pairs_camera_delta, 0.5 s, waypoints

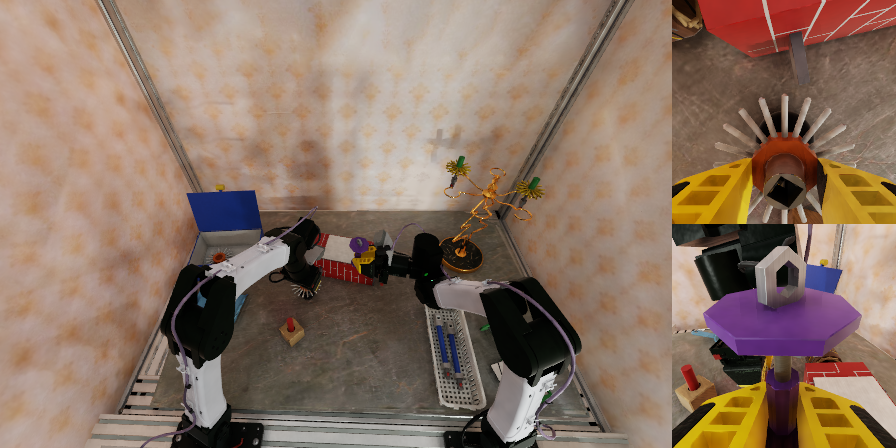R 58 92 777, -96 -14 26, 28 -70 66, 16. L -91 171 861, 11 52 85, 90 31 -30, 39. Camera 823, -1 -69 -72

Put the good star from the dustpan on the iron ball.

R: position x=+0 y=+0 z=+0 grip=-16 | L: position x=-1 y=+3 z=+1 rotation rx=-0.9 ry=-0.3 rz=+0.3 grip=-8
